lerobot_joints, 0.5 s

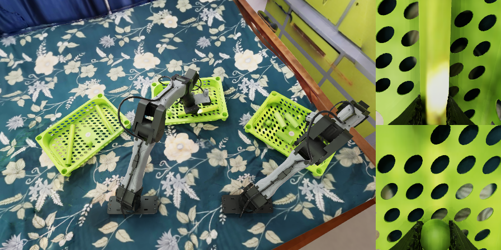R joints -54 129 106 -64 -10 -104, 288 -573 48, 16 6 -99, 76 -64 8, 23. L joints -26 141 119 -60 13 50, 440 -27 22, 2 -27 -96, -98 -21 3, 21. Camera -154 -15 966, 48 2 -88, 0 -100 -2
{"right_j1.pos": -53.6, "right_j2.pos": 129.2, "right_j3.pos": 106.0, "right_j4.pos": -64.2, "right_j5.pos": -9.5, "right_j6.pos": -104.4, "right_grip.pos": 25, "left_j1.pos": -26.2, "left_j2.pos": 140.8, "left_j3.pos": 119.0, "left_j4.pos": -59.7, "left_j5.pos": 13.4, "left_j6.pos": 50.3, "left_grip.pos": 22}

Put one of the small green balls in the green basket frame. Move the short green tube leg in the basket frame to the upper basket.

{"right_j1.pos": -53.3, "right_j2.pos": 126.5, "right_j3.pos": 116.1, "right_j4.pos": -75.2, "right_j5.pos": -9.5, "right_j6.pos": -104.5, "right_grip.pos": 0, "left_j1.pos": -25.9, "left_j2.pos": 136.0, "left_j3.pos": 125.9, "left_j4.pos": -69.3, "left_j5.pos": 13.5, "left_j6.pos": 50.5, "left_grip.pos": 0}
